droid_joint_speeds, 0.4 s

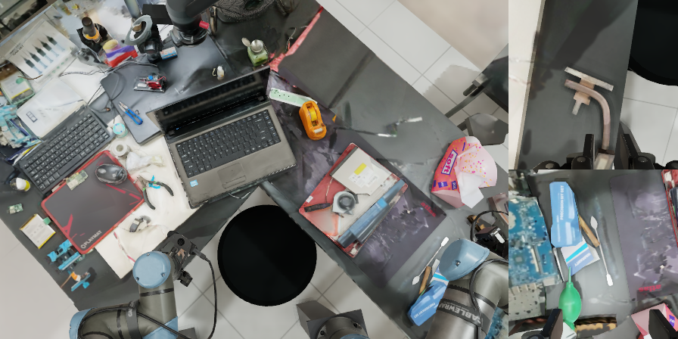R joints -132 -71 -114 -84 89 -154, 170 -619 274, 0 0 -100, 93 37 0, 76. L joints -93 -83 -144 -43 91 42, 304 135 39, 0 0 -100, -71 -70 0, 26. Camera 277 -89 1241, 21 -5 -98, -21 -98 0

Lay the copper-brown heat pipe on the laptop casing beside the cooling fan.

[0.00, 0.00, 0.00, 0.00, 0.00, 0.00, 0.14, 0.00, -0.06, -0.03, 0.09, 0.00, 0.00, 0.70]
